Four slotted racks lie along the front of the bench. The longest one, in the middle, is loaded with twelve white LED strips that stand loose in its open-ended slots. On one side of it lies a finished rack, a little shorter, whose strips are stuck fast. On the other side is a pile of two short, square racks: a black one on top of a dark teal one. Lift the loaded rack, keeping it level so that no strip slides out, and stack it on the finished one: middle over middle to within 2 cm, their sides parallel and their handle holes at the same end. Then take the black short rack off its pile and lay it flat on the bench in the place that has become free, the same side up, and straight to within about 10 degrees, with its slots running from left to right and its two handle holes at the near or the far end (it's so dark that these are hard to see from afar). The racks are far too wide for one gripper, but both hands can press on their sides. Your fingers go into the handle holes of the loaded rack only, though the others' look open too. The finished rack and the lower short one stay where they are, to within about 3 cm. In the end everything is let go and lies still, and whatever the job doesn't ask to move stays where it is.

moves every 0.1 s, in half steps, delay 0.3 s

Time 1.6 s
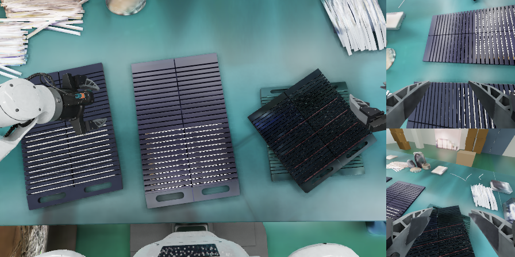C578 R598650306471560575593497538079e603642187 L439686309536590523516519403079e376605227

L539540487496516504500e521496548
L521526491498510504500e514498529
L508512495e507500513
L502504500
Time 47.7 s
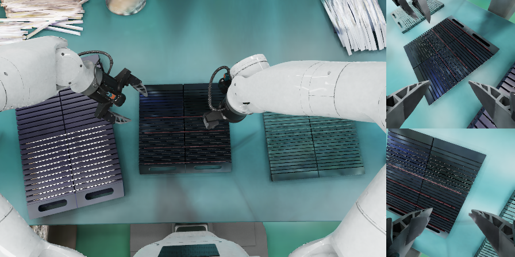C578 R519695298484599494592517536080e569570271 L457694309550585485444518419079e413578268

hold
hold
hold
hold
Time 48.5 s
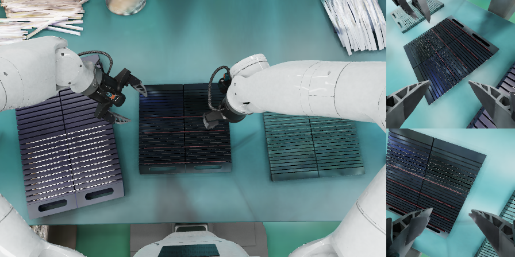C578 R519695298484599494592517536080e569570271 L457694309550585485444518419079e413578268

done
